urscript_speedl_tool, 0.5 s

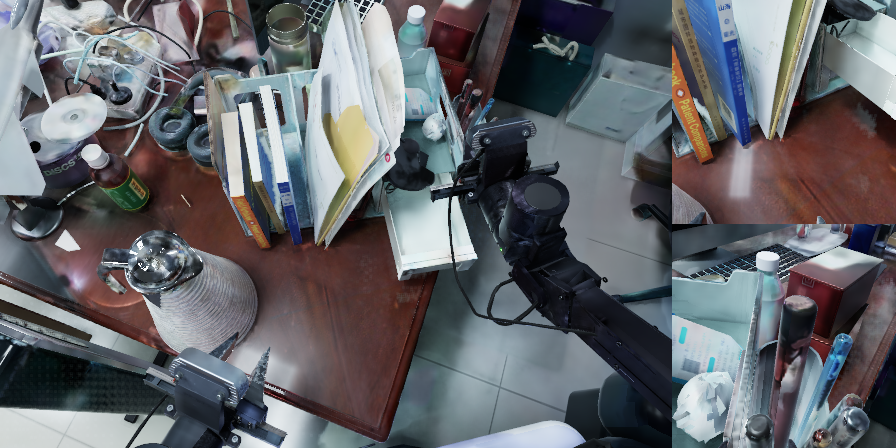R 197 575 369, -15 23 96, 98 -8 18, 20. L -108 578 80, 37 32 87, 92 2 -40, 41. Camera 779, 0 92 39, 100 0 0

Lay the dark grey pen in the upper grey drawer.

speedl(in_tool([-0.001, 0.002, 0.011, 0.00, -0.01, 0.01]), a=5) # right
rq_move(255) # right
speedl(in_tool([0.000, 0.000, 0.000, 0.00, 0.00, 0.00]), a=5) # left
rq_move(133) # left
